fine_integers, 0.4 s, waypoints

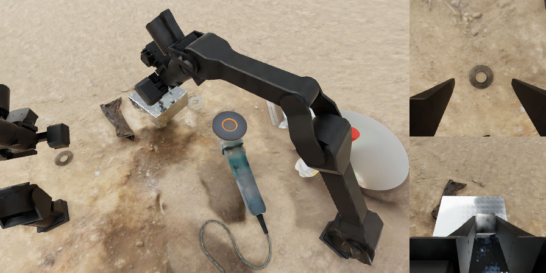R 368 125 171, 42 58 -70, 81 -58 1, 23. L 176 447 66, 22 8 -97, 33 -94 0, 86. Camera -36 -37 559, 51 4 -86, 7 -100 0
36819,12535,17107,-23255,-11999,-9794,2344,17628,44655,6583,-30378,-5214,-3586,8600

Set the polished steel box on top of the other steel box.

44045,1337,17935,-24276,-10891,-9946,0,17645,44661,6599,-30376,-5215,-3592,8578
